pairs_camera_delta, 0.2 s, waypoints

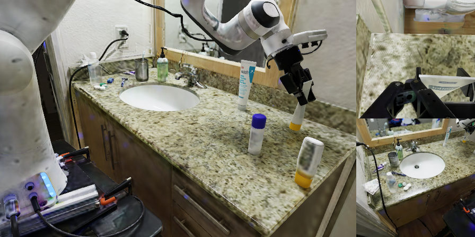R 391 -56 704, 37 92 -8, -77 26 -59, 52. Camera 373, 2 -90 -43

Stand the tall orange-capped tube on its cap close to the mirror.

position x=+14 y=+13 z=+11 rotation rx=-0.1 ry=+0.1 rz=-0.4 grip=-40
